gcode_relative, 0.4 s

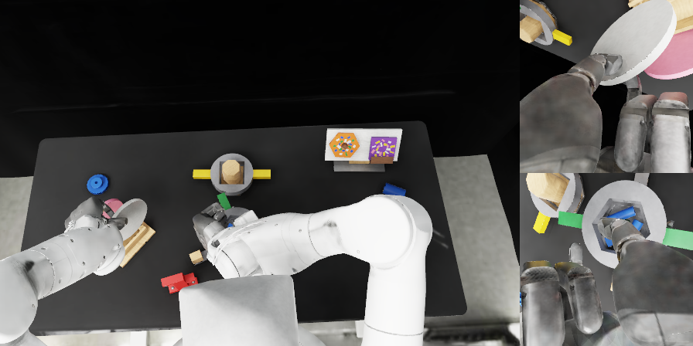R 436 25 167, 68 -35 -65, -43 -90 3, 30, tips -56 -71 198, -51 -110 197, -30 -76 98, -10 -80 91, 9 -86 81. L 463 291 185, 16 -25 -96, 55 82 -12, 8, tips -41 87 188, -41 103 188, -25 80 97, -5 82 92, 13 87 82. Camera 69 -34 1240, 41 -3 -91, -10 -99 -2

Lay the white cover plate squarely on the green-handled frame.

T1 G91 G1 X-10.3 Y-21.8 Z66.2 A5.8 B4.1 C-3.1 S42.2
T1 M100 (thumb) -2.4 4.7 1.2
T1 M100 (index) -2.6 -6.0 1.8
T2 G91 G1 X49.3 Y-59.2 Z53.5 A-13.5 B7.8 C3.2 S0.0
